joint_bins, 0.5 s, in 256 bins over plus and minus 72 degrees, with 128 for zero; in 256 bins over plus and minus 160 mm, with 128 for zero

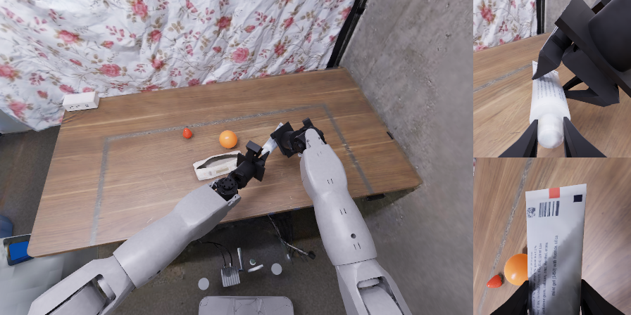R joints -12 -4 12 86 -87 -25 -53, 670 -94 151, 59 25 -77, -57 -55 -62, 43. L joints 17 28 -53 -88 35 -1 -7, 600 -40 166, 78 -60 -20, -60 -80 6, 22. Torso joints -57. Base. Head 0 59. Camera 160 58 847, 53 0 -85, 0 -100 1

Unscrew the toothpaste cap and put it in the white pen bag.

128 128 128 128 128 128 128 104 110 112 156 127 189 140 138 0 128 128 128 128 128 128
